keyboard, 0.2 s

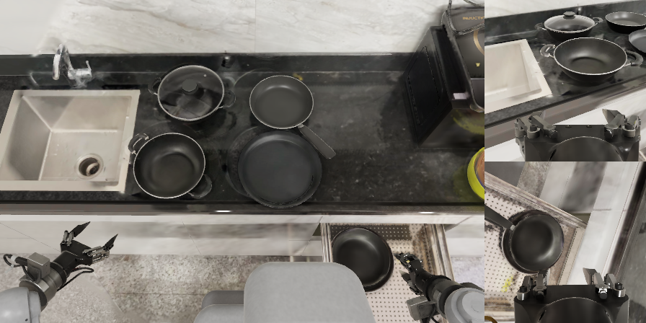R 418 1100 199, -11 86 49, -33 -50 80, 52. L -404 1020 279, 32 58 75, 92 -1 -38, 88. Camera 1555, -2 90 43, 100 2 0

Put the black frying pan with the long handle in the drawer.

R> a13 r21 w49 i1 q5 l1 x2
